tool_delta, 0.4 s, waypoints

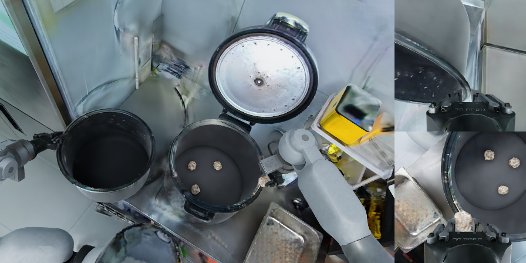R 411 849 325, 9 99 4, -39 0 92, 32. L -344 974 511, 32 61 72, -94 12 32, 18. Camera 1196, 16 85 51, 98 -19 0

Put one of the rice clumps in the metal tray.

R448416551503500524498 L502501500500501500482
